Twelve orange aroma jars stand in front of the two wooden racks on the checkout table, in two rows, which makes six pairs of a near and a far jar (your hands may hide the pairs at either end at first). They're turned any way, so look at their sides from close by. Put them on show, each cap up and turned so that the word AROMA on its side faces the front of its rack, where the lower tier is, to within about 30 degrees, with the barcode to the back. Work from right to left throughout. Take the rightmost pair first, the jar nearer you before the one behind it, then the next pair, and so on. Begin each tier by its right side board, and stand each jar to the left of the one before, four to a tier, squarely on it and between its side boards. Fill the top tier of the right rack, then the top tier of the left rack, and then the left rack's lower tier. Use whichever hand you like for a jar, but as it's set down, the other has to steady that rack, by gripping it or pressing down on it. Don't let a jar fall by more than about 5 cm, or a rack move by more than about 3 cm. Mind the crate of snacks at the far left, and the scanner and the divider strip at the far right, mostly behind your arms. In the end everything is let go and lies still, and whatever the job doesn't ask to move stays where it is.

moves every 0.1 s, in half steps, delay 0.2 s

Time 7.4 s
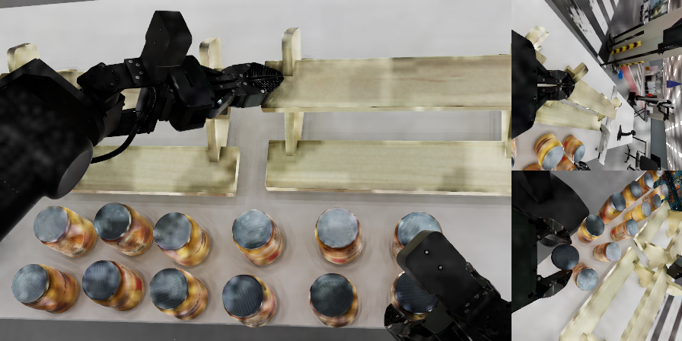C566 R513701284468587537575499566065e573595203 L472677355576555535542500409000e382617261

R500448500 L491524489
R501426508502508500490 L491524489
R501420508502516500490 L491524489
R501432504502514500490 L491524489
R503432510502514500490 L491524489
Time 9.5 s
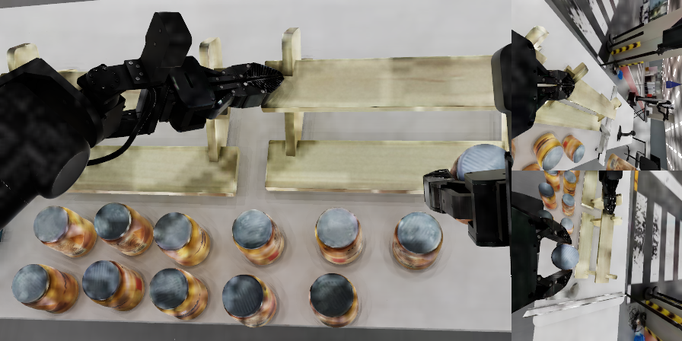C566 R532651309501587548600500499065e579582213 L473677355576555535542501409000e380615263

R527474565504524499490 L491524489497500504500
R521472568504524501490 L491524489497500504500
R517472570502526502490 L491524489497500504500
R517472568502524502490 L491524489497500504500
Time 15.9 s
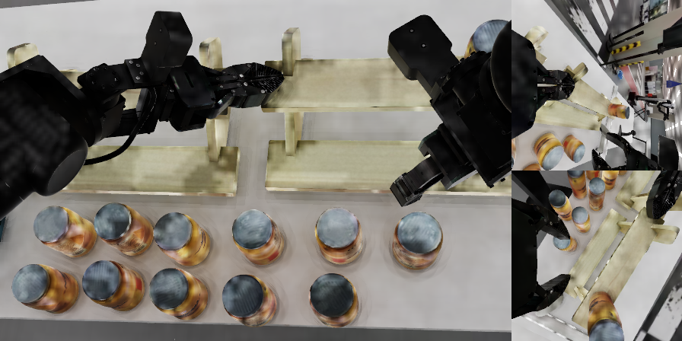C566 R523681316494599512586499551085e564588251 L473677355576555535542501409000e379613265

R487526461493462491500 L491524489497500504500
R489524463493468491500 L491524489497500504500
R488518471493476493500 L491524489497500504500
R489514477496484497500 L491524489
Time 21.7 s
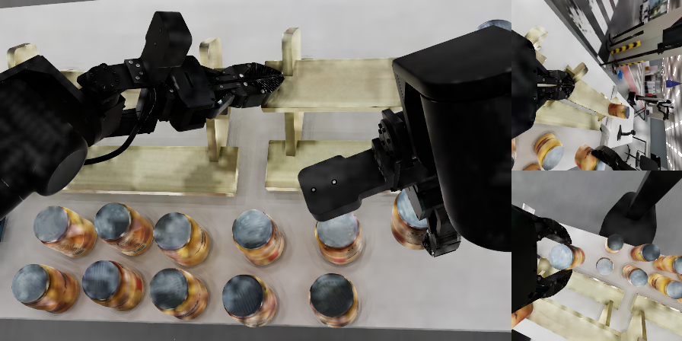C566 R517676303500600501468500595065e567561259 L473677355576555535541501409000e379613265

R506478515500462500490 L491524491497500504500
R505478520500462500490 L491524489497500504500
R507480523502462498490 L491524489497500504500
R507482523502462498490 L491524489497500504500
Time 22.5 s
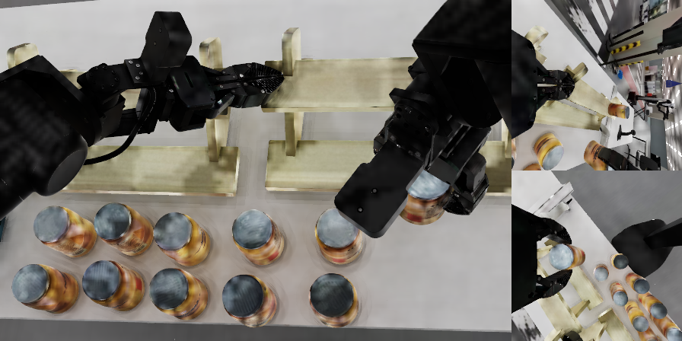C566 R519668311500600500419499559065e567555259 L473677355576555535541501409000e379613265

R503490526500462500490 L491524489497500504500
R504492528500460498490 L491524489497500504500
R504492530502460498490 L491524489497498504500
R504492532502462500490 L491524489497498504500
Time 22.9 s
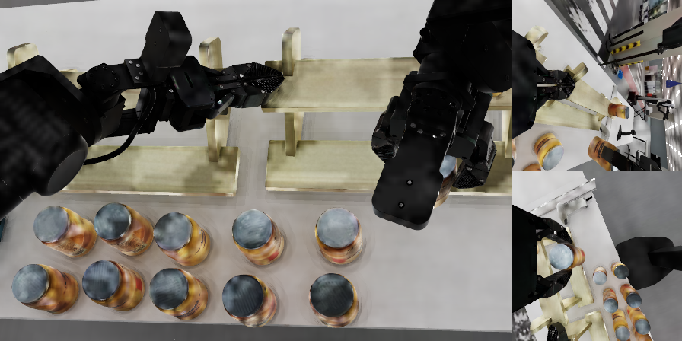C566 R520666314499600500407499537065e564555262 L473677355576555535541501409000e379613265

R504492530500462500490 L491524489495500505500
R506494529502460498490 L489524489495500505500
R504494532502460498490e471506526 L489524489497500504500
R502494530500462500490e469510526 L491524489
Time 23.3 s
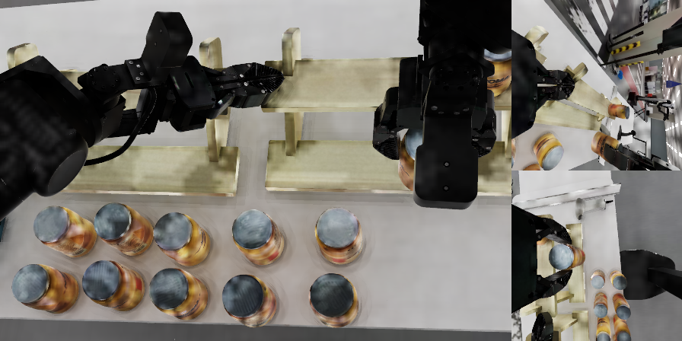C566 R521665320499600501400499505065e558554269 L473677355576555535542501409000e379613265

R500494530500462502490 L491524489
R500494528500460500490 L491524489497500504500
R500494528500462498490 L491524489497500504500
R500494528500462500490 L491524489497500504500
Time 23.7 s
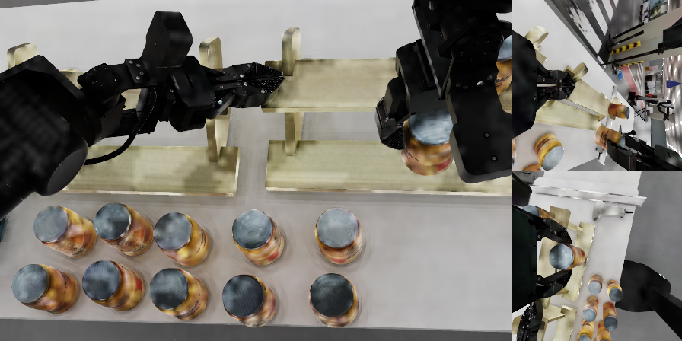C566 R522664325499600500402499480065e552554273 L473677355576555535542501409000e379613265

R499494526502460500490 L491524489
R499494526502460500490 L491524489497500504500
R497492527500460500490 L491524489
R497492527500460500490 L491524489
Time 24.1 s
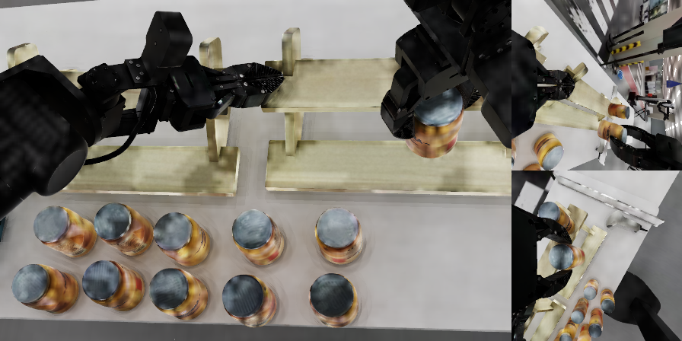C566 R522663331498600501413499450065e546553277 L473677355576555535542501409000e379613265

R499494526500460498490 L491524489
R501496526500460498490 L491524491
R502496528502460500490e492494503 L489524491
R504496528502460500490e496496501 L489524489497500504500
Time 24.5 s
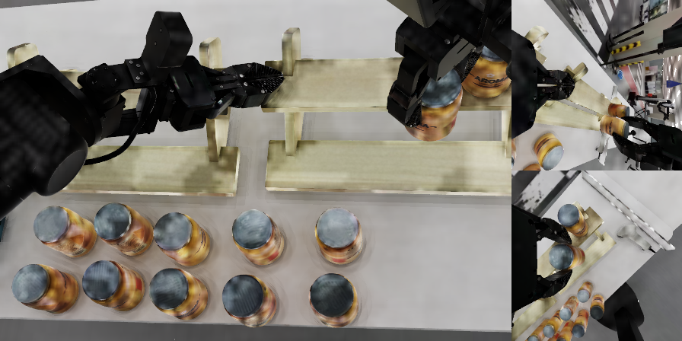C566 R522662337498600500431499428065e543551279 L473677355576555535542501409000e379613265

R502498528500460500490 L491524489497500504500
R504498530500460498490 L491524491497500504500
R504498532500460498490 L491524491497500504500
R506498533500460500490 L489524489497500504500
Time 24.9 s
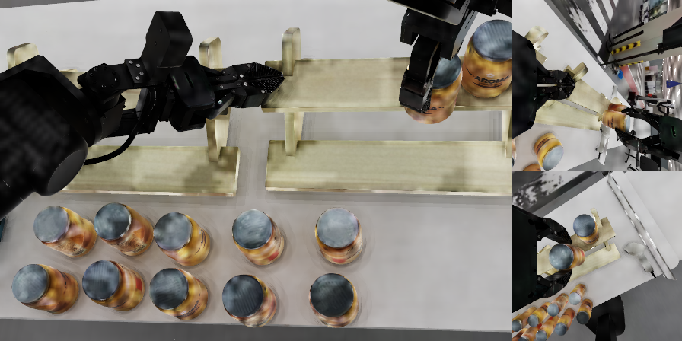C566 R523662342498600499452499413065e541550280 L473677355576555535542501409000e379613265

R508500533502460500490 L489524489497500504500
R508502533502460498490 L491524491497500504500
R506512528500468498490 L491524491497500504500
R503518524500476500490 L491524489497498504500
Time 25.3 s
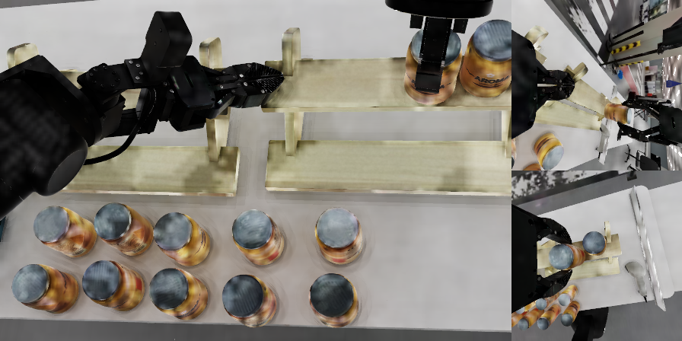C566 R524661349499600499479499402065e540550280 L473677355576555535541501409000e379613265

R504516514500486500490 L491524489497498504500
R503516506 L491524489495500505500
R500516502 L489524489495500505500
R498516500 L489524489497500504500
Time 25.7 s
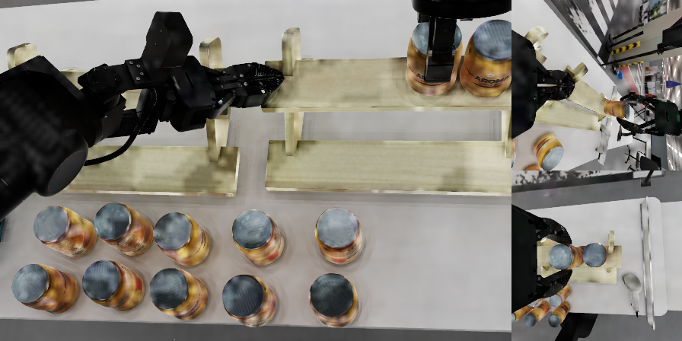C566 R524664352499600499493499400065e538553282 L473677355576555535542501409000e379613265

R498514500 L491524489
R498514502 L491524489
R498514502 L491524489
R496508503 L491524489
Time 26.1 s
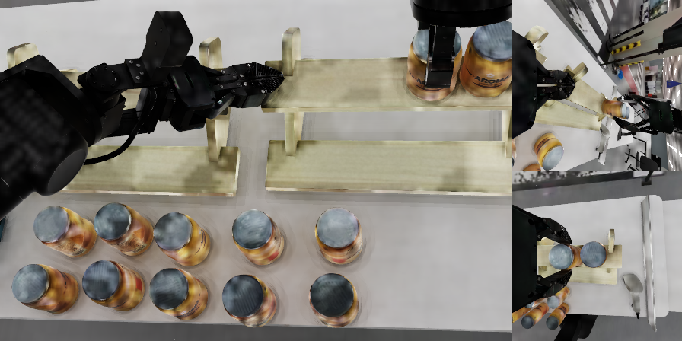C566 R525668352499600499493499400065e537555282 L473677355576555535542501409000e379613265

R496504503 L491524489
R496504501 L491524489
R496504501 L491524489
R496504499 L491524489
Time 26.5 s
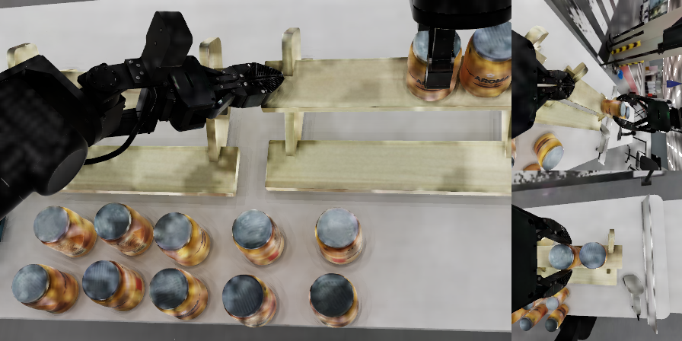C566 R525668353499600499493499400065e537556282 L473677355576555535542501409000e379613265

R498502498 L491524489
L491524489
R498502498 L491524489
R498502498 L491524489
R498502498500498500514 L491524489
R498502498500498500510 L491524489
R500502498500500500507 L491524489
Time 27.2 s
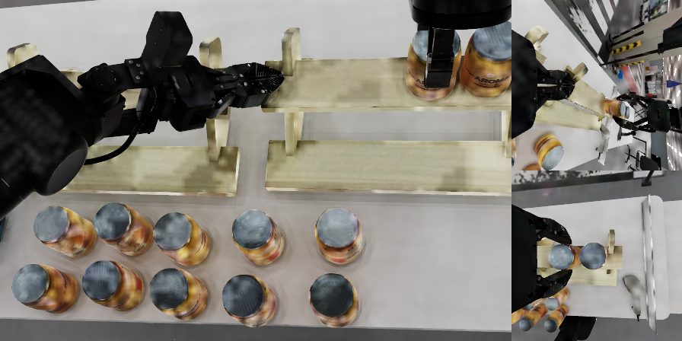C566 R524668353499600499493499400065e537556282 L473677355576555535542501409000e379613265

L489524489
L491524489
L491524489
L491524489
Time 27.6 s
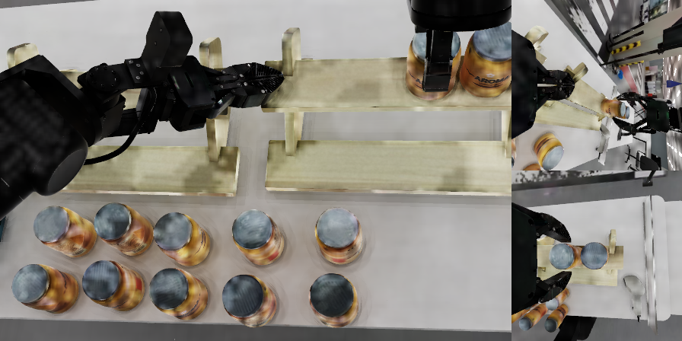C566 R524669353499600499494499400073e537555282 L473677355576555535542501409000e379613265

R500474500500500500506 L491524489
R500446500500500500506 L491524489
R497420496500506500505 L491524489
R492410487502512500500 L491524489
R477444465502512500500 L491524489
R467480448502512502500 L489524489
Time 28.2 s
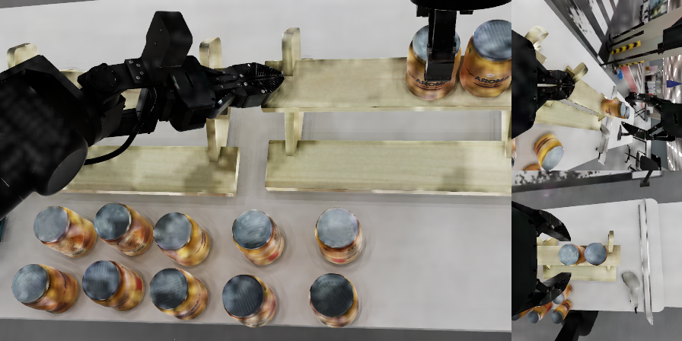C566 R524658351499600499491499400079e539549281 L473677355576555535542501409000e379613265

R466500440498510502500 L491524489
R468512444498510500500 L491524489
R467524446500512500500 L491524489
R468534444500512502500 L491524489
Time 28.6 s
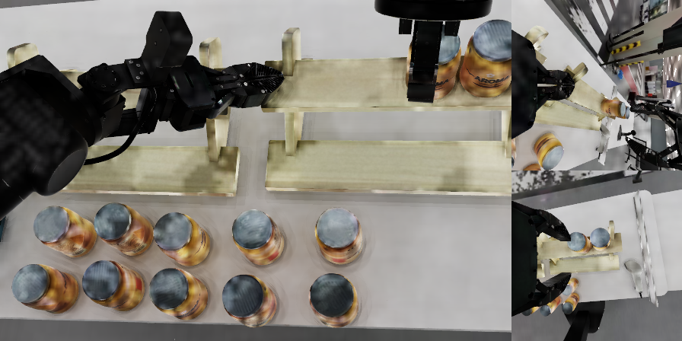C566 R518655340500600500481500402079e543542277 L473677355576555535542501409000e379613265

R470536441498512502500 L491524489
R468536442498514500500 L491524489
R466534444498514500500 L491524489
R466536444498514502500 L491524489
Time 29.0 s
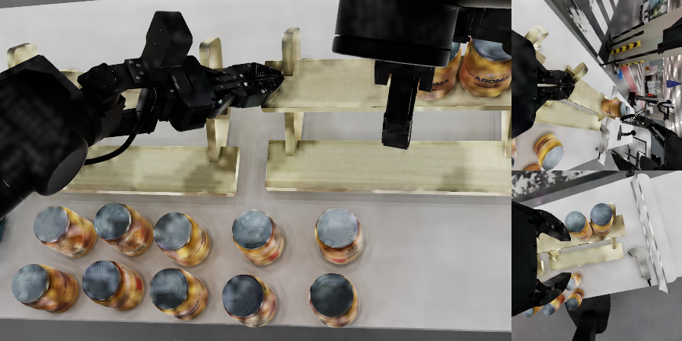C566 R513662329499600500471500404079e545545277 L473677355576555535542501409000e379613265

R468536442500514502500e514540498 L491524489
R470536441500512500500 L491524489
R466536442498514502500 L491524489
R466538442498514502500 L491524489
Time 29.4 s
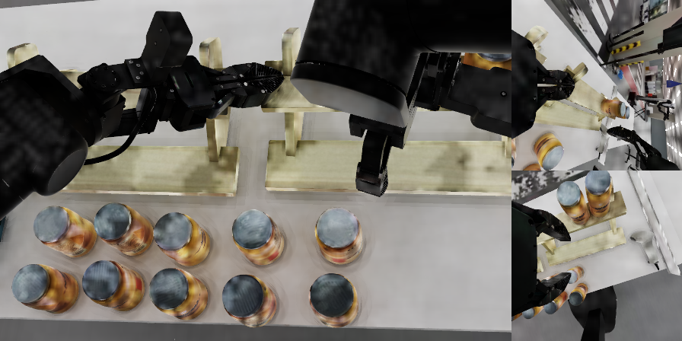C566 R507669318500600501461500408079e546551277 L473677355576555535542501409000e379613265

R470536443498514500500 L491524489
R470536441498512500500 L491524489
R468536444498512502500 L491524489
R468538444498514502500 L491524489
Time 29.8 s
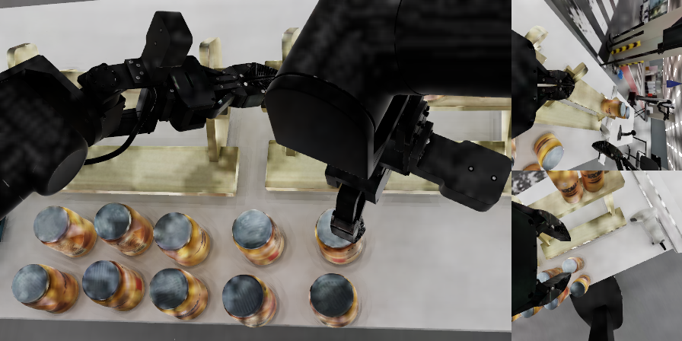C566 R502675308500600500453500412079e547557277 L473677355576555535542501409000e379613265

R468538444500514502500e505550491 L491524489
R468538442500512502500e505550491 L491524489
R468534444498512502500 L491524489
R479522464498506500500 L491524489
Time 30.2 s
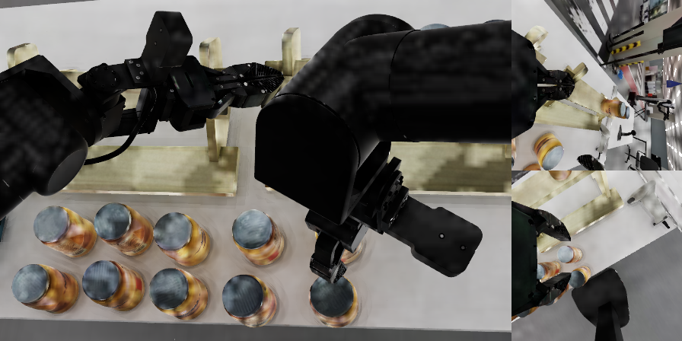C566 R496684296499600501444500417079e547566276 L473677355576555535542501409000e379613265

R484518474498504500500 L491524489
R482516474 L491524489
R482516472498504502500 L491524489
R485514476 L491524489
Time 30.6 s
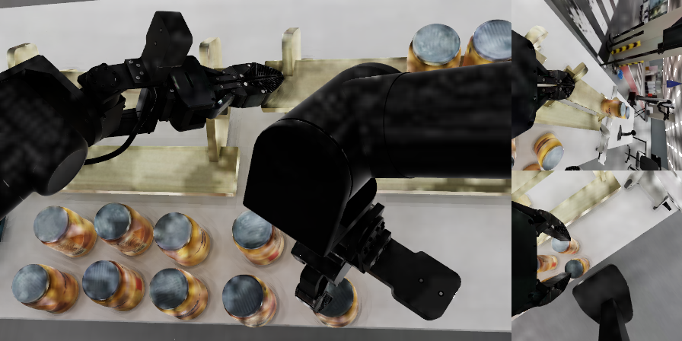C566 R492688290499600500441500420079e547570275 L473677355576555535542501409000e379613265

R490512483500504500500 L491524489
R492510485 L491524489
R490508485 L491524489
R490508485 L491524489
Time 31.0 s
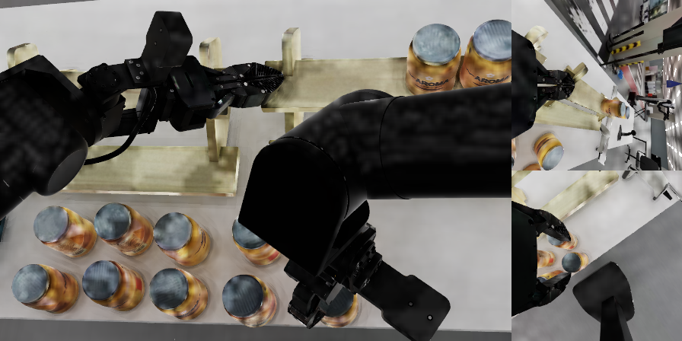C566 R490690286499600500439500421079e547573275 L473677355576555535542501409000e379613265

R490508487500502502500e503516494 L491524489
R492508489e503516494 L491524489
R495504493 L491524489
L491524489
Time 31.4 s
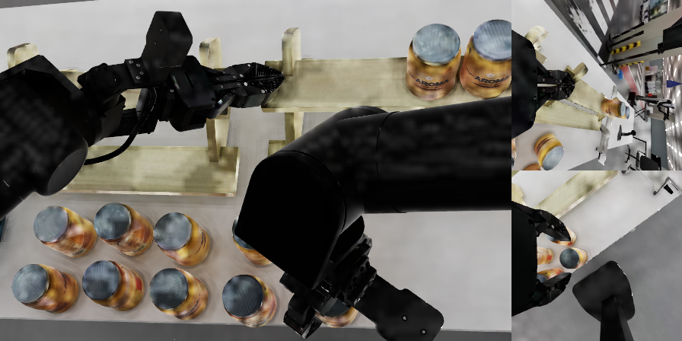C566 R489692283499600500438499421079e547575275 L473677355576555535542501409000e379613265

R499500504 L491524489
R499500504 L491524489
L491524489
L491524489
L491524489
L491524489
R500514500 L489524489
R498528502 L491524489
R498540498 L491524489
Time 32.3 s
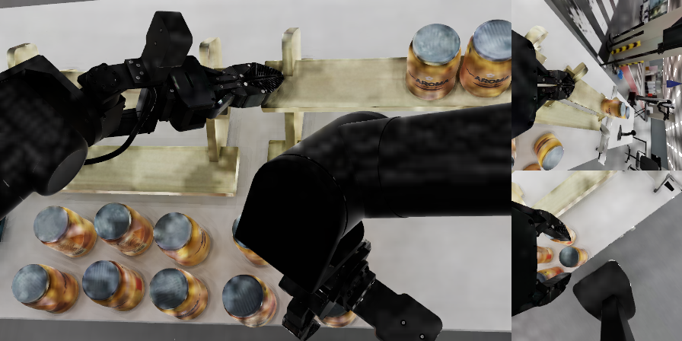C566 R489692283498600500438499422079e547576274 L473677355576555535542501409000e379613265

R499546496 L491524489
R501536494 L491524489
R501524494 L491524489
R498512498500500498474 L491524489
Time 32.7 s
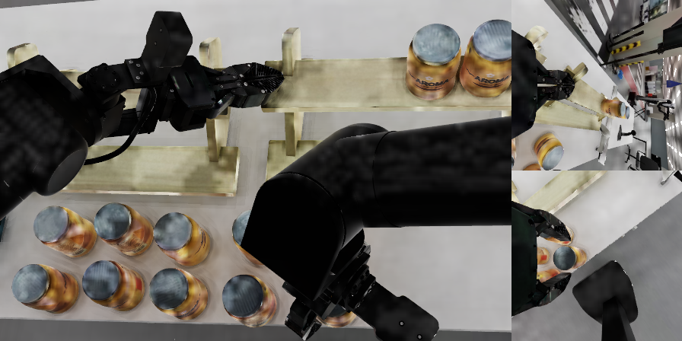C566 R489699284498600501438499422079e545580274 L473677355576555535542501409000e379613265

R500504498500500498474 L489524489
R498500498498500500478 L489524489
R500500498498500500489 L491524489
R500500498500500500489 L491524489
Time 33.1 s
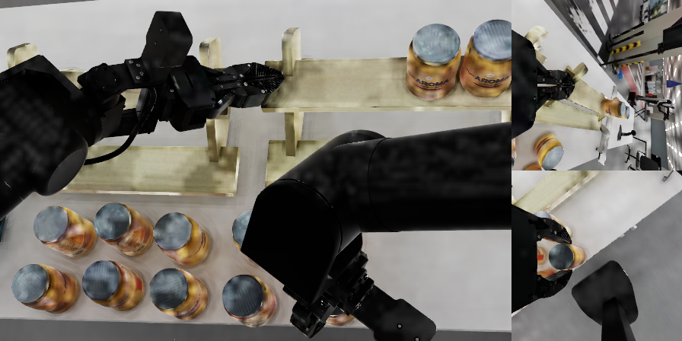C566 R488701284499600500438500422065e544581274 L473677355576555535542501409000e379613265

R500500498500500500489 L491524489
R500476498 L491524489
R500452498 L491524489
R499436504502512500490 L491524489
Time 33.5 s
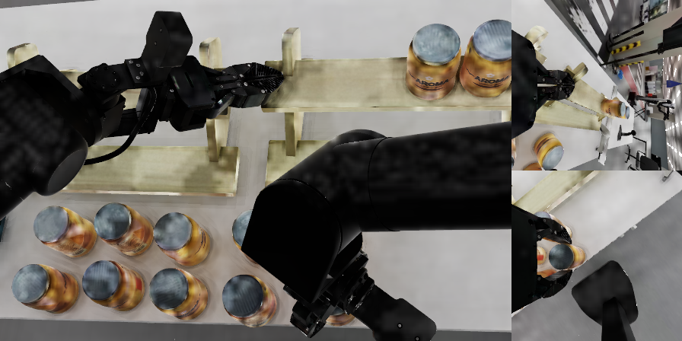C566 R489700283499600499437499422065e545580274 L473677355576555535542501409000e379613265

R497434508502524500490 L491524489
R499436508500532502490e539488477 L491524489
R500436512502536502490e541490472 L491524489
R500440514502540502490 L489524489
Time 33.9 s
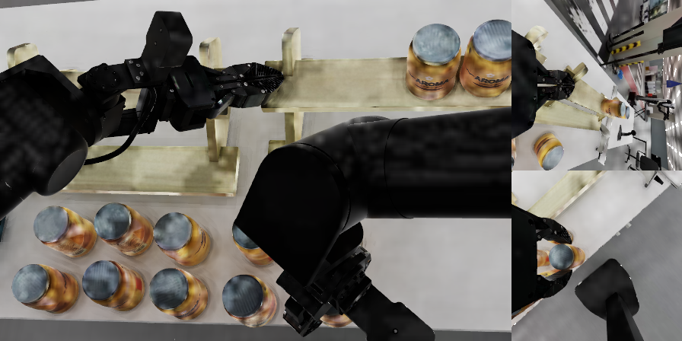C566 R489690283500600499429499430065e549576273 L473677355576555535542501409000e379613265

R498444514500538502490 L491524489
R503446524502538502490 L491524489
R504448528502538502490 L491524489
R506454531502538500490 L491524489
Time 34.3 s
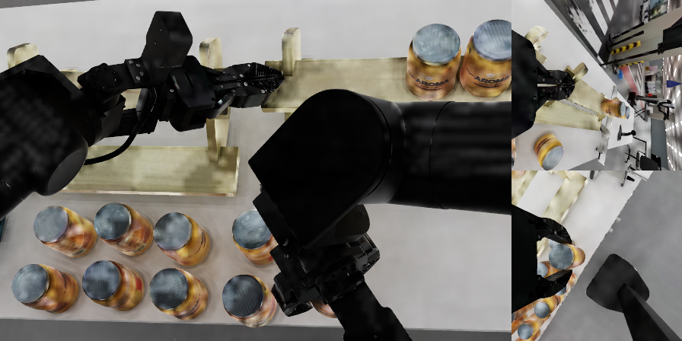C566 R489678284499600500412499452065e556574268 L473677355576555535542501409000e379613265

R507460537502538500490 L491524489
R507466541502538502490 L491524489
R510470545502538502490e514502484 L491524489
R512478547502540500490e511508489 L491524489
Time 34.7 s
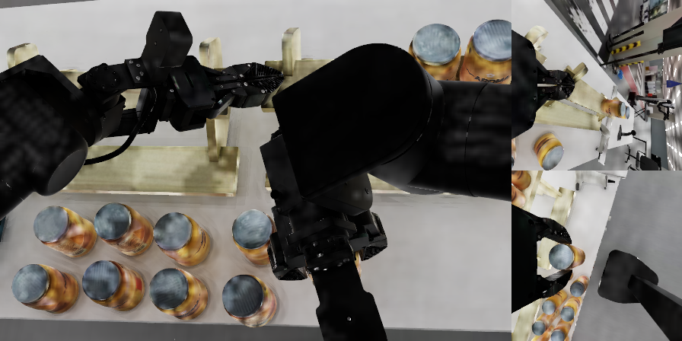C566 R491669291499600500402499481065e560571265 L473677355576555535542501409000e379613265

R510484547500540500490 L491524489
R510490545500538500490 L491524489
R512492549502540500490 L489524489
R512492547500540500490 L491524489
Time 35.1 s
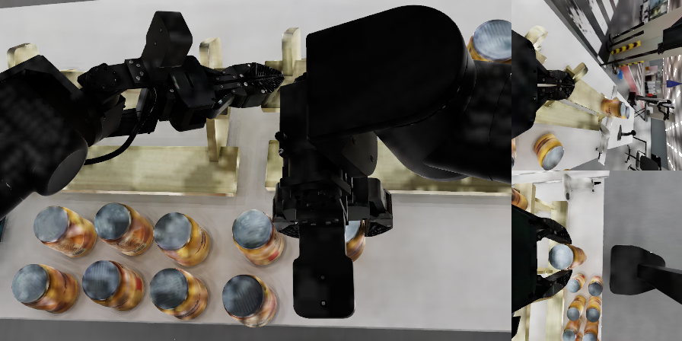C566 R493666300500600501400499509065e561572264 L473677355576555535542501409000e379613265

R512492547500538500490 L491524489
R510492549502538500490 L491524489
R508492547502538502490 L491524489
R508492547500538502490e494516501 L491524489
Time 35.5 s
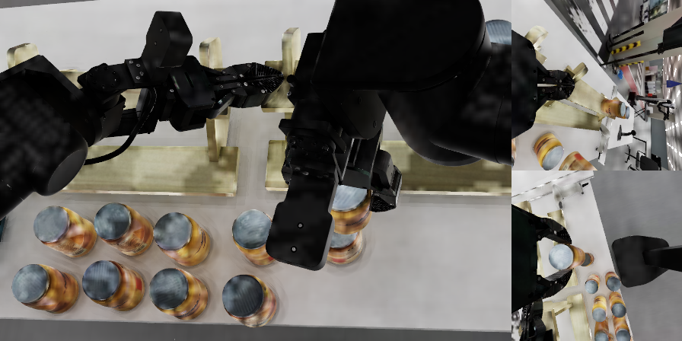C566 R496665309500600501407500536065e561573264 L473677355576555535542501409000e379613265

R510492547500538500490e492518503 L491524489
R508492547500540500490 L491524489
R508492545500538500490 L491524489
R508492547500538502490 L491524489
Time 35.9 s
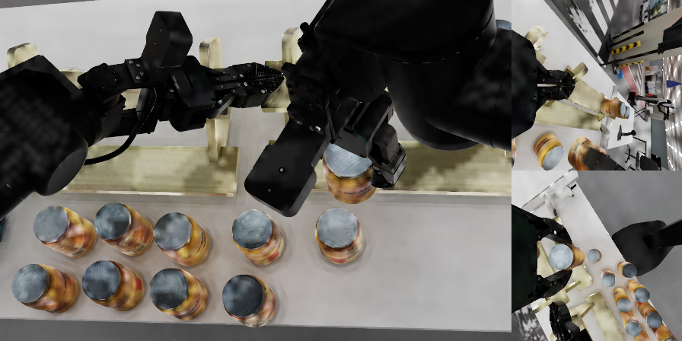C566 R498664317500600501418500558065e560574264 L473677355576555535542501409000e379613265

R508492549500538502490 L491524489
R511492551502538500490 L491524489
R509490551502538500490 L491524489
R508490549500538500490 L491524489
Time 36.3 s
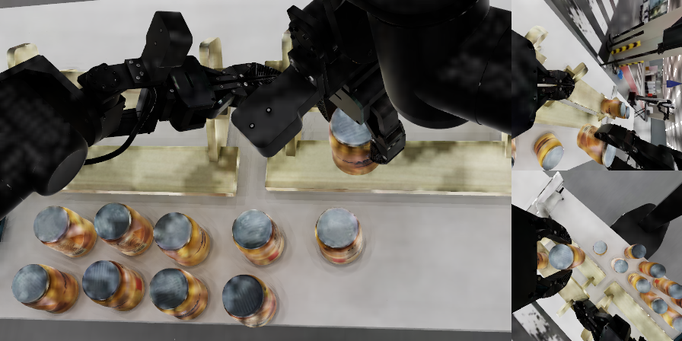C566 R500663326500600501437499578065e557576267 L473677355576555535542501409000e379613265

R509490553500540500490 L491524489
R509492555500540502490 L491524489
R509492555500538502490e466516519 L491524489
R512496559500538500490 L489524489
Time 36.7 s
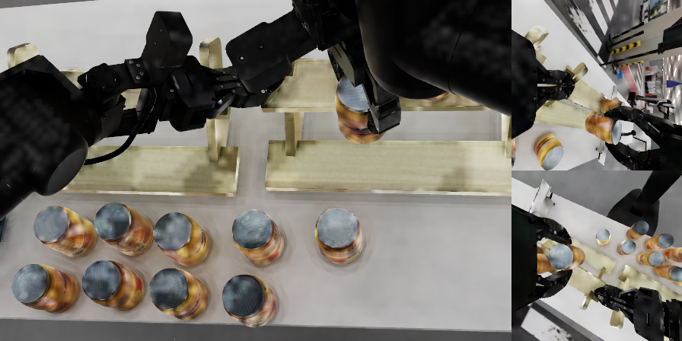C566 R502662337501600501464500593065e551577271 L473677355576555535542501409000e379613265

R509498557502536500490 L491524489
R507498535502524500490 L491524489
R504504530500518502490 L491524489
R504510530500518502490 L491524489
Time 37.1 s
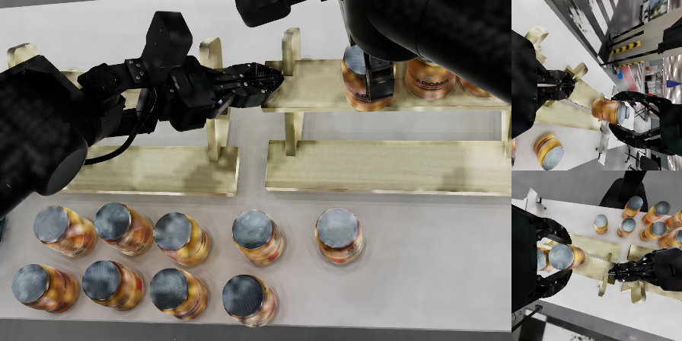C566 R505662346502600501485499599065e544579275 L473677355576555535542501409000e379613265

R506512529500518500490 L491524489
R502506516500510500490 L491524489
R499508508 L491524489
R498512502 L491524489
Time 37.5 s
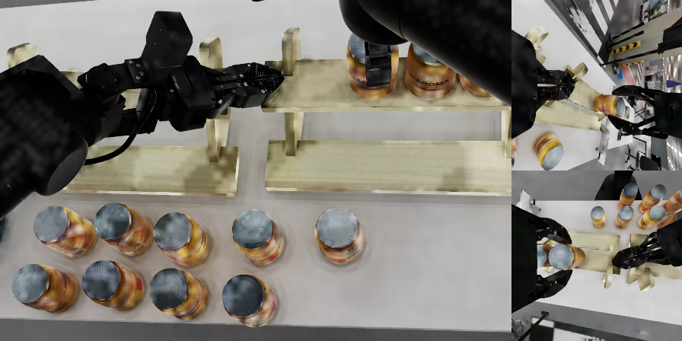C566 R506664352502600501497499600065e539581277 L473677355576555535542501409000e379613265

R496516501 L491524489
R496514501 L491524489
R496512503 L491524489
R496512503 L491524489
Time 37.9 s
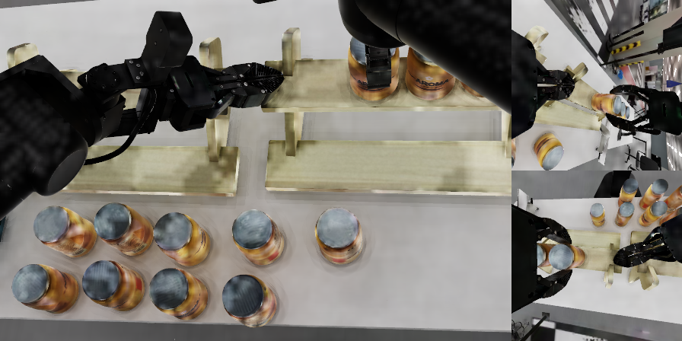C566 R506666352502600501498499600065e538581277 L473677355576555535542501409000e379613265

R496510501 L491524489497500504500
R496504499 L491524489497500504500
R496502499 L489524489
R498502500 L491524489
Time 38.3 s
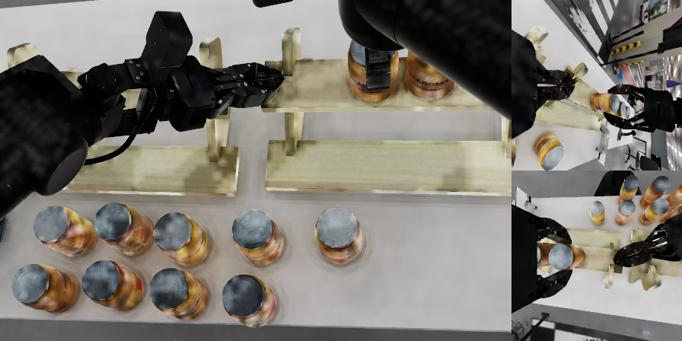C566 R506668353502600501498499600065e537582277 L473677355576555535542501409000e379613265

R498502500 L491524489
R496502499 L491524489
R496502499 L491524489
L491524489
L491524489
L491524489
R498502498500500500514 L491524489
R498502498500500500510 L491524489
R498502498498500500507 L489524489
L491524489
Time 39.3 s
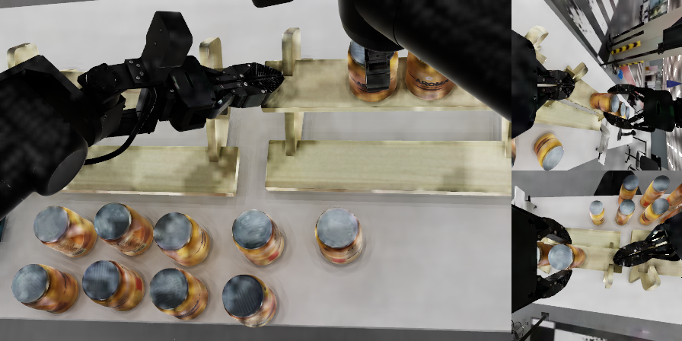C566 R506669352501600501497499600071e537582277 L473677355576555535542501409000e379613265

L491524489
L489524489
L491524489
R502472500500500500512 L491524489
